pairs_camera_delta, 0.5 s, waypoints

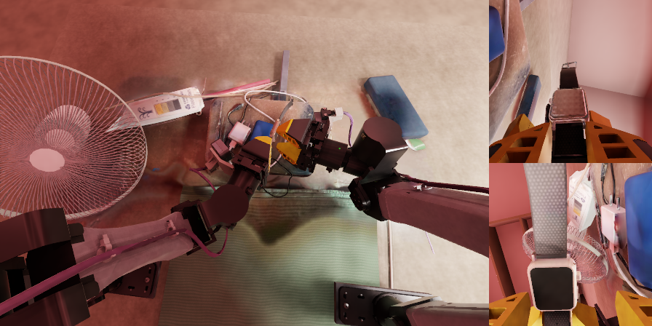R 84 -55 477, -88 -33 33, 15 47 87, 56. L 46 -40 460, 49 -80 36, -11 -46 -88, 19. Camera 544, -3 -26 -96

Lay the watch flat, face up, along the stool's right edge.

R: position x=-5 y=-9 z=-6 rotation rx=+1.3 ry=-0.8 rz=+0.4 grip=+1 | L: position x=+2 y=+2 z=+0 rotation rx=-0.2 ry=+0.4 rz=+1.5 grip=-12
